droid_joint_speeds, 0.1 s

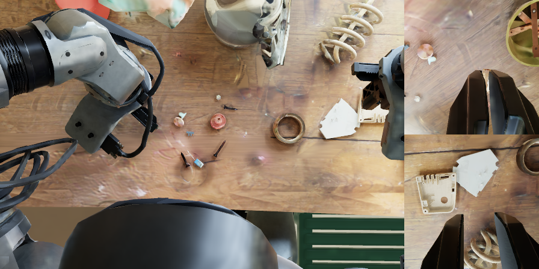R joints -90 -79 81 14 0 -75 77, 216 -216 142, -19 0 -98, 4 100 0, 19. L joints -116 52 -115 -10 35 -52 -36, 216 96 82, -1 0 -100, 62 78 0, 4. Camera 141 -4 705, 4 1 -100, 5 -100 -1

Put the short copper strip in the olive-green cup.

[0.00, 0.00, 0.00, 0.00, 0.00, 0.00, 0.00, 0.78, 0.01, 0.06, -0.04, 0.03, -0.01, 0.01, 0.01, 1.00]
